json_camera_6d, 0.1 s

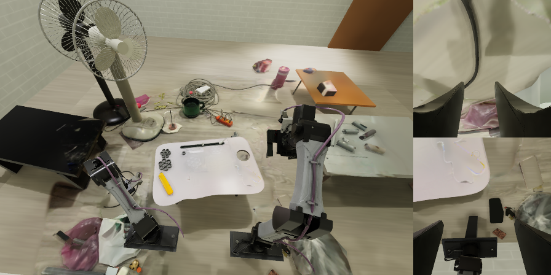R 297 73 691, 2 22 98, 100 7 -3, 87. L -527 377 1047, -2 65 76, 68 57 -46, 36. Camera 1126, 3 -64 -77
{"right": {"position": [0.297, 0.073, 0.691], "rotation": [0.080, -0.973, 0.218, 0.997, 0.074, -0.034], "gripper": 0.087}, "left": {"position": [-0.527, 0.377, 1.047], "rotation": [0.731, -0.508, 0.456, 0.682, 0.565, -0.463], "gripper": 0.036}}

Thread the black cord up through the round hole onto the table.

{"right": {"position": [0.297, 0.073, 0.691], "rotation": [0.080, -0.973, 0.218, 0.997, 0.074, -0.034], "gripper": 0.087}, "left": {"position": [-0.527, 0.378, 1.049], "rotation": [0.730, -0.508, 0.457, 0.683, 0.566, -0.461], "gripper": 0.036}}
